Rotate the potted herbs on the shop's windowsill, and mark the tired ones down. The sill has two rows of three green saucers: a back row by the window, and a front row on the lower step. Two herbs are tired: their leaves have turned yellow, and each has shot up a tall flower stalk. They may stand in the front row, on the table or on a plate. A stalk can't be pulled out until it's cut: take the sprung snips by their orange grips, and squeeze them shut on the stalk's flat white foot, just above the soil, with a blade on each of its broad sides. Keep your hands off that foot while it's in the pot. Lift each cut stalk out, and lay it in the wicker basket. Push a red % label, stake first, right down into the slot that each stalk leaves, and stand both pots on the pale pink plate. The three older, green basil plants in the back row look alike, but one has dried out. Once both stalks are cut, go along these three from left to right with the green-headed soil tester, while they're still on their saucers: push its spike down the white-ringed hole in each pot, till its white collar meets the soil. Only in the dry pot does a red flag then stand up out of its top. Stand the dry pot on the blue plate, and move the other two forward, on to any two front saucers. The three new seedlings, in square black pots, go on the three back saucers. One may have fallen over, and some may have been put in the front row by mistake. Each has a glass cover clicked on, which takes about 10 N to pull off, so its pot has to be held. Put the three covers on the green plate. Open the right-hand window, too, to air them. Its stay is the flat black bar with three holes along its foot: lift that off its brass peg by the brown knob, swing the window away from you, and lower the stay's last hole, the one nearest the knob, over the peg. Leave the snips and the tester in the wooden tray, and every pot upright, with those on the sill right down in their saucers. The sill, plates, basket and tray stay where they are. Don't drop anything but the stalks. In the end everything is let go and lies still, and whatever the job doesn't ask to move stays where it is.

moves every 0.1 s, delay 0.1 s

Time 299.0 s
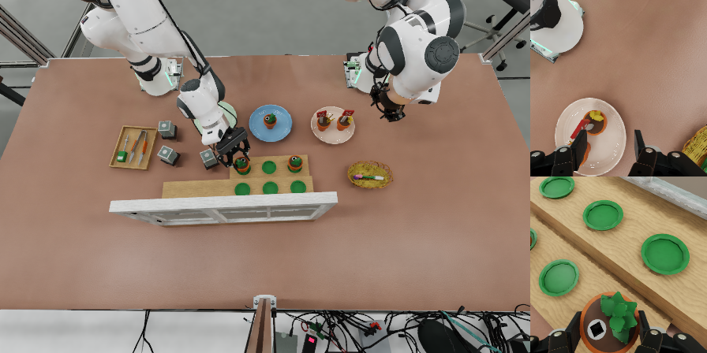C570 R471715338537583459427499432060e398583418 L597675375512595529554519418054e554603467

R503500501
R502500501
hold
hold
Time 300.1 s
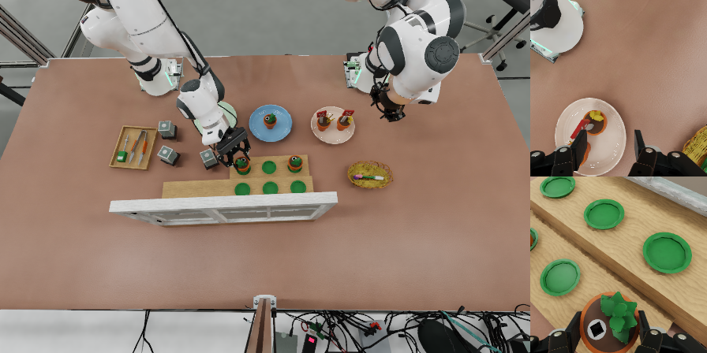C570 R472716338537584460426500432060e398584417 L597675375512595529554519418054e554603467

R501506499
R501504498
R501502498
R501502499
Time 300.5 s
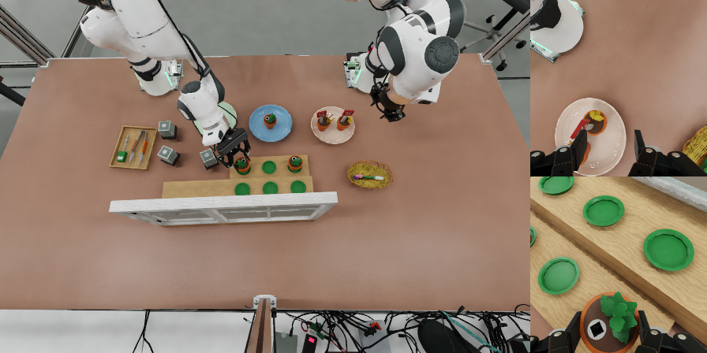C570 R472717338538583460426500432060e399585417 L597675375512595529554519418054e554603467

R501502499
R501502499500500501526
R500502499500500501526
R500502500500500501526
R499502500500500501515
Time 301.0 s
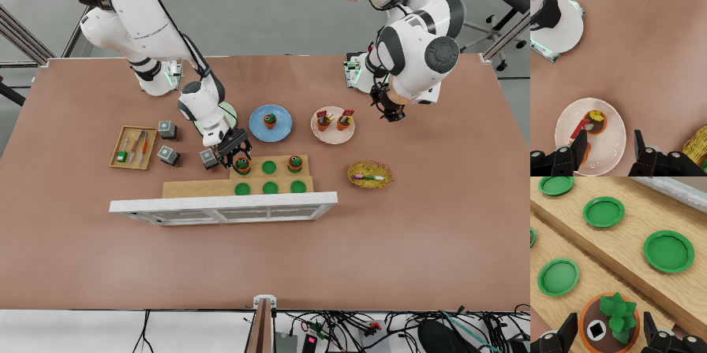C570 R472717338538583459426500432078e399585416 L597675375512595529554519418054e554603467

hold
hold
hold
hold
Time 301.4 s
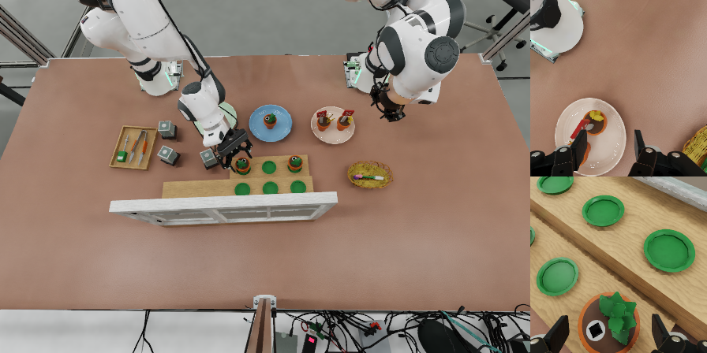C570 R472718338537583459426500432086e399585416 L597675375512595529554519418054e554603467

hold
hold
hold
hold
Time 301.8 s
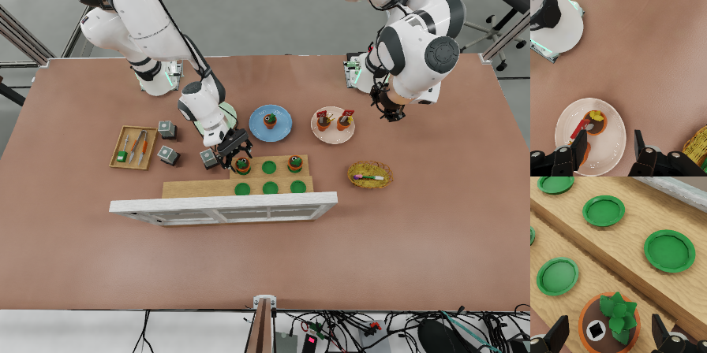C570 R472718338537583459427500432086e399585417 L597675375512595529554519418054e554603467

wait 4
R497493504
R494487507
R491479510
R487473514
R482465519
R477460523501499502500
R478461518502497506500
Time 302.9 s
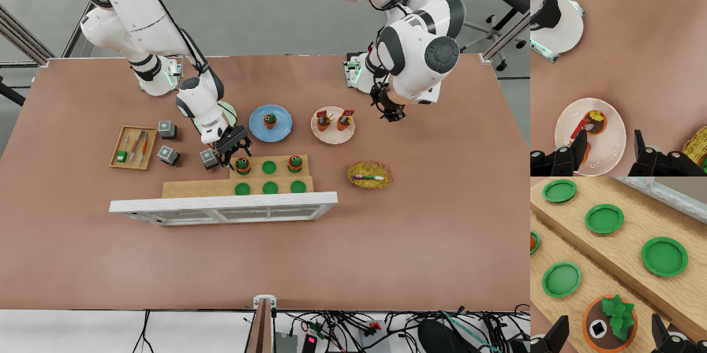C570 R471712338537583459426499432086e397581420 L597675375512595529554519418054e554603467

R480463511502495509500
R483463498503490514500
R484463487504486518500
R482463477506482519500
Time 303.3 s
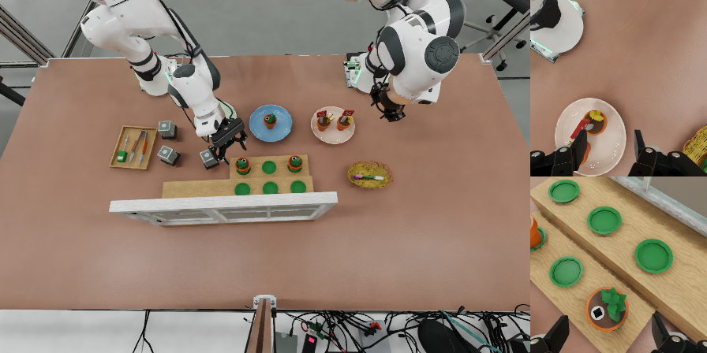C570 R467703340530588464429495429086e389575426 L597675375512595529554519418054e554603467

R480462469507480518500
R474467468509479514495
R471473472511478511495
R467482479513476506495
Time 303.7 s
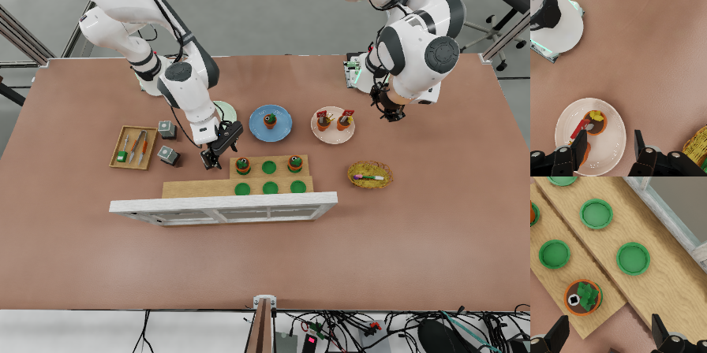C570 R459692332518595476445489417084e383572427 L597675375512595529554519418054e554603467

R465487484514476503500
R463496490514475499500
R463503493513475496500
R467512498512475492500
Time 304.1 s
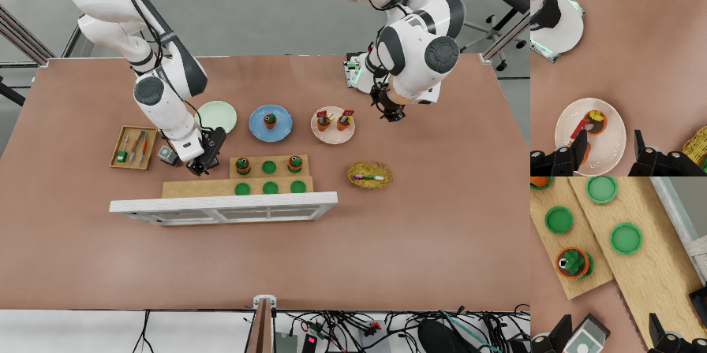C570 R446687327516599494466500406081e379572424 L597675375512595529554519418054e554603467

R469518502512476489500
R474523506510476486500
R477526508509477484500
R482527510507478482500
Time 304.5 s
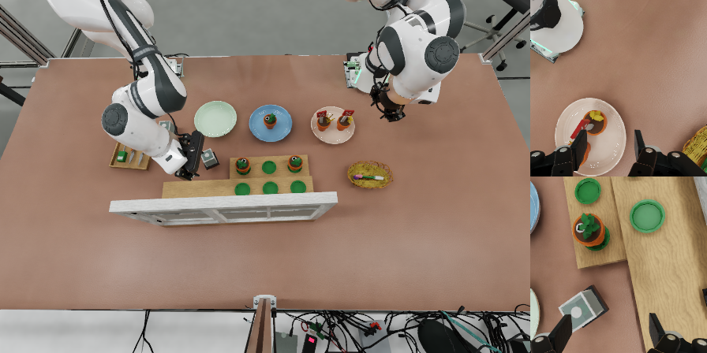C570 R435692329524596511490514401081e376573419 L597675375512595529554519418054e554603467

R485528512505479480500
R489529514503480478500
R490529516501481477500
R492529518499483477500
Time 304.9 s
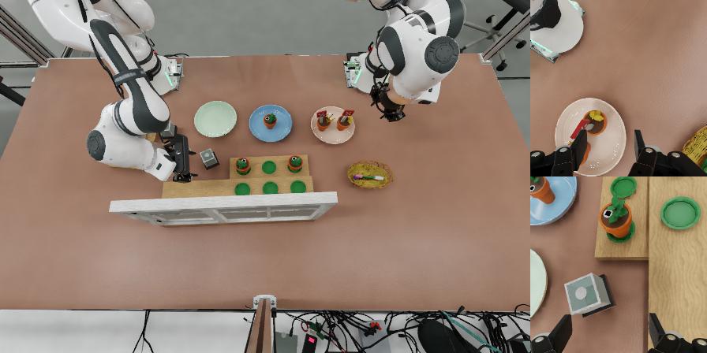C570 R429700332538589523515519403081e373576413 L597675375512595529554519418054e554603467

R494526518498485478500
R497520515498489482500
R499516513497491484500
R501512511497493486500
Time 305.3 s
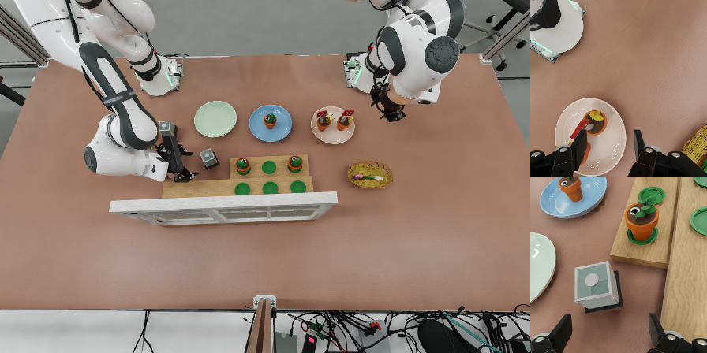C570 R426708337551581530533514407081e370579408 L597675375512595529554519418054e554603467

R502510511496494487500
R501509510497495488500
R500508509497496489500
R500506507498497491500
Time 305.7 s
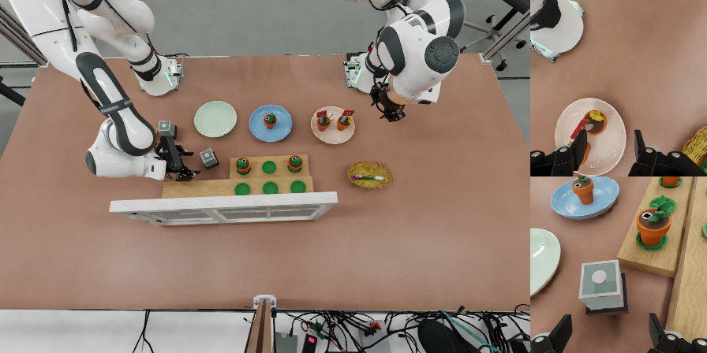C570 R426711339557576531540508409081e368581406 L597675375512595529554519418054e554603467

R500506506498497491500
R501507507498497491500
R501507506498498491500
R501506505498499493500
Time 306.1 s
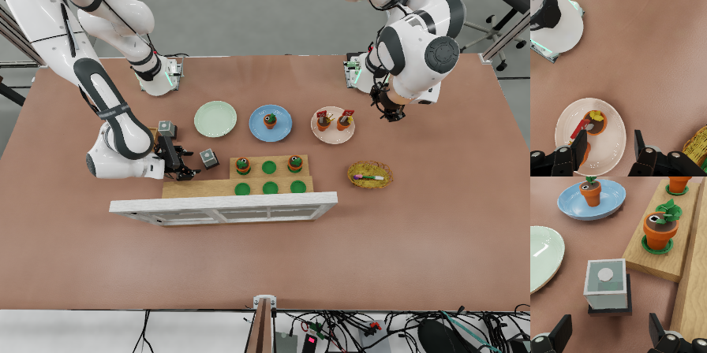C570 R426712340560573533544504410081e367582404 L597675375512595529554519418054e554603467

R501504504498500494500
R501501504499500496500
R502500503499500496500
R501500503499501496500
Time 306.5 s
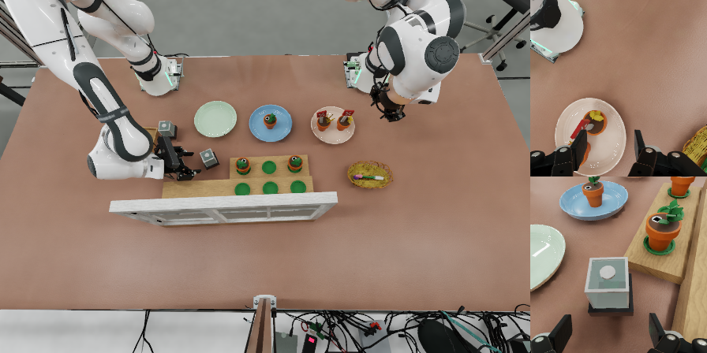C570 R426714341561572533545503411081e366582403 L597675375512595529554519418054e554603467

R501500503499501497500
R499500503
R499501502
hold
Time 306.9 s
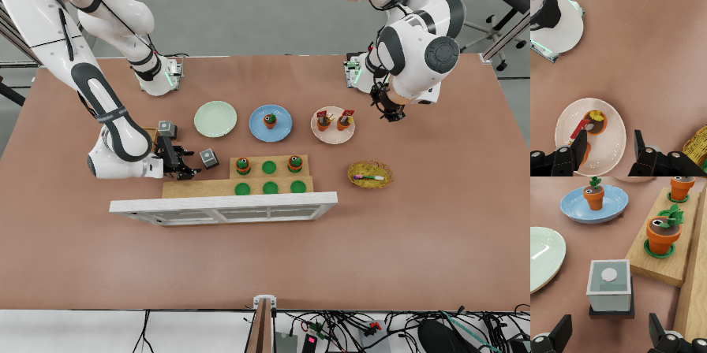C570 R426713341563570533545501411081e365582403 L597675375512595529554519418054e554603467

hold
hold
hold
hold
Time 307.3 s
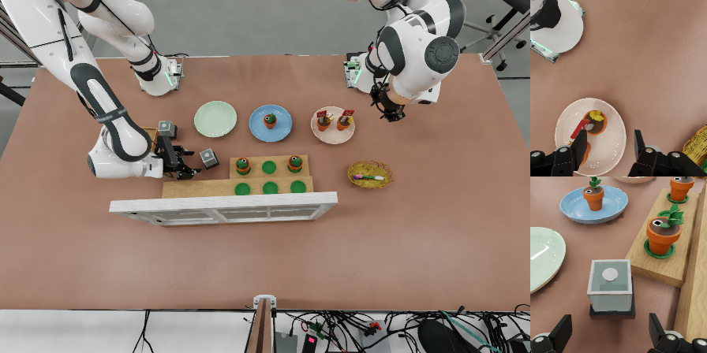C570 R426714342564570532544501410081e365582403 L597675375512595529554519418054e554603467

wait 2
R502501501
R503503502
R505505503
R506506504
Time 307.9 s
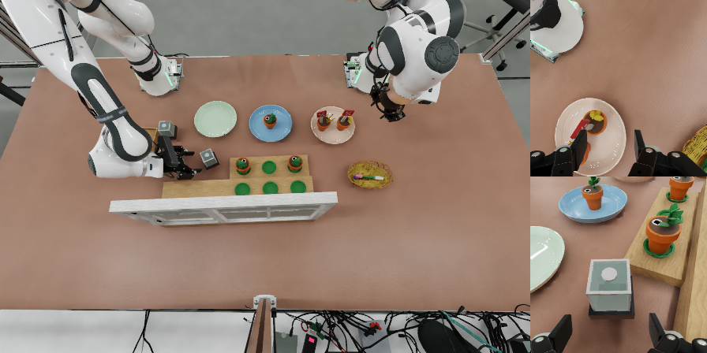C570 R427714342564570532544500410081e365582403 L597675375512595529554519418054e554603467

R507508504
R508509504
R508510503
R508510503
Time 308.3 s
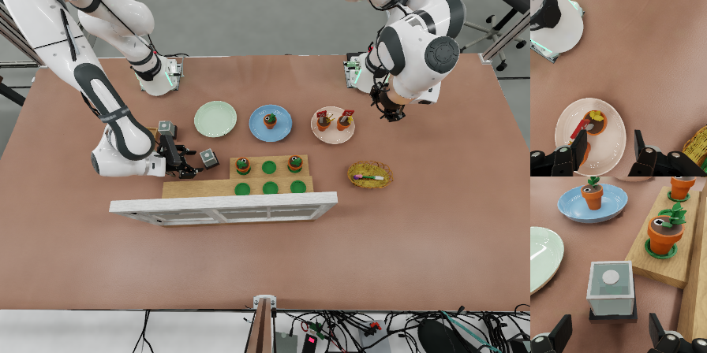C570 R428715343564570531544501410081e365582403 L597675375512595529554519418054e554603467

R508511502
R509511502
R509512502
R508511501
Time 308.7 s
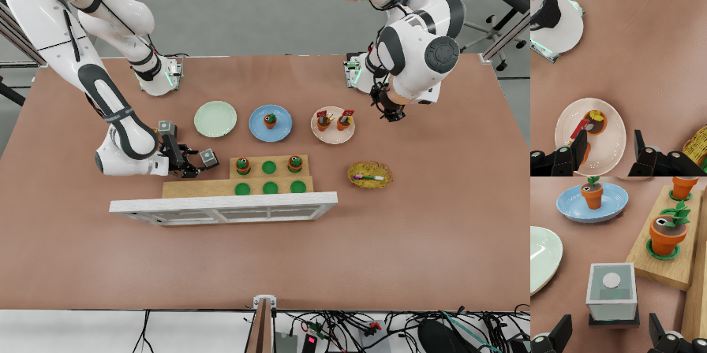C570 R430717344564570531544500410081e366583403 L597675375512595529554519418054e554603467

R508511501
R508511501
R509512501
R509512502
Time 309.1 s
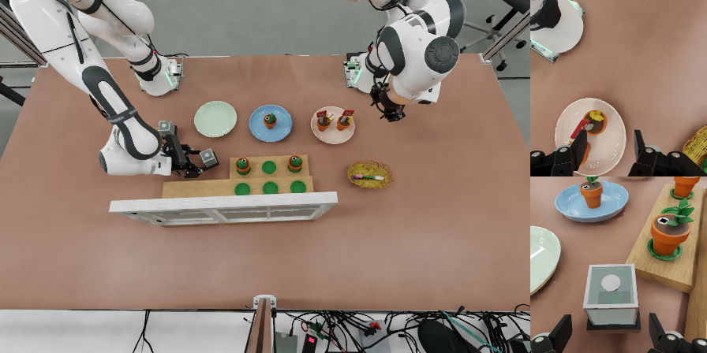C570 R431718345564570531544501410081e367583402 L597675375512595529554519418054e554603467

R510513502
R510513502
R508511501
R508511501
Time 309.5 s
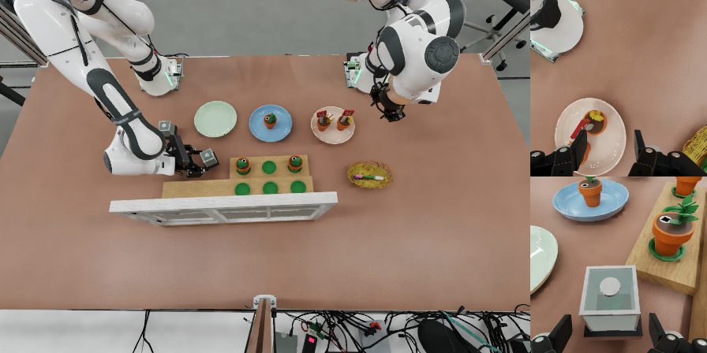C570 R433721346564570531544501410081e367584401 L597675375512595529554519418054e554603467

R508511501
R509511501
R508510501
R506508500
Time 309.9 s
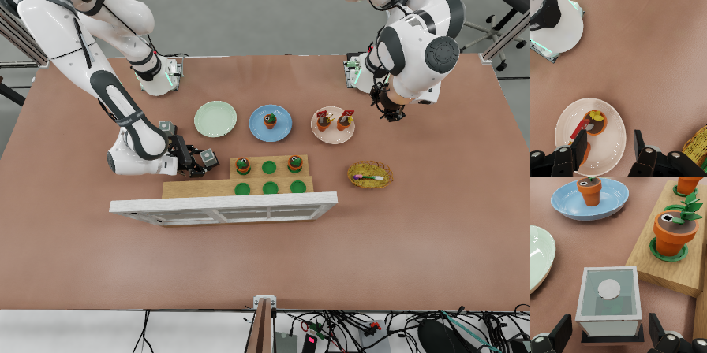C570 R434722346564570531544501410081e368585400 L597675375512595529554519418054e554603467

R504507499
R503505498
R503505498
R503505498
R503505498
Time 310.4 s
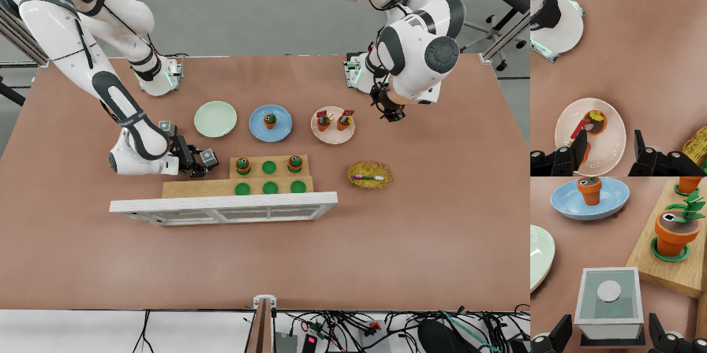C570 R435723347564570531544501410081e368585400 L597675375512595529554519418054e554603467

R503504498
R502502497
R502501496
R501500495
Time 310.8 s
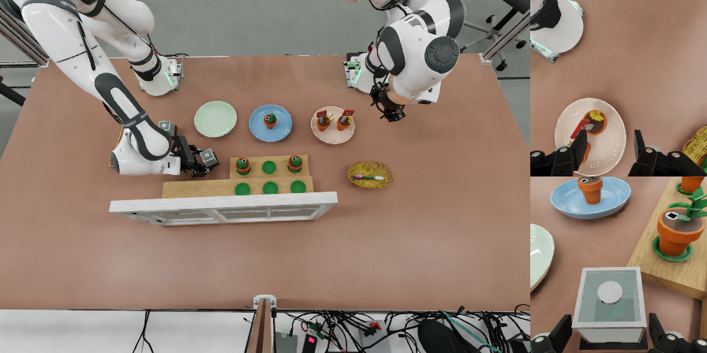C570 R436724347563570532544501410081e369586399 L597675375512595529554519418054e554603467

R500499497
R499499499
hold
hold
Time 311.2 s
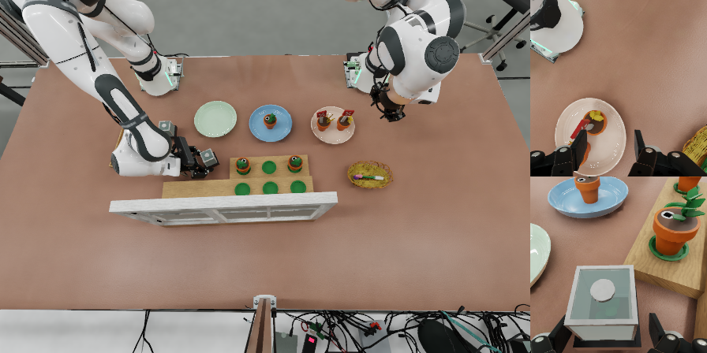C570 R436724346563571531544500410081e369587399 L597675375512595529554519418054e554603467

hold
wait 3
R500499501500501499465
R500499501500501500465
R499499501500500500467
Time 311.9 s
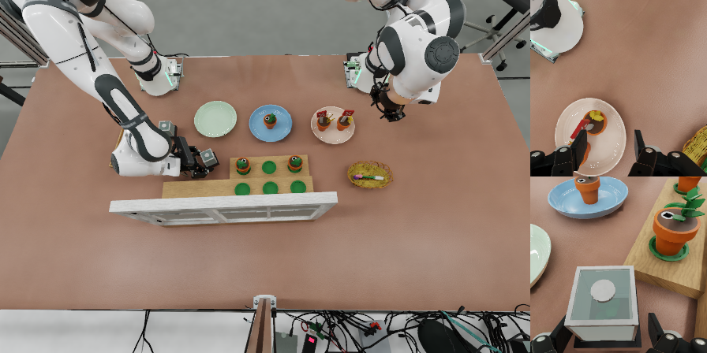C570 R436724346564570531544500410071e369587399 L597675375512595529554519418054e554603467

R499500501500500500483
R499500501500500500485
R499500501500500500485
R499500501500500500485
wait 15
R499491501
R499481501
R499473501500493500490
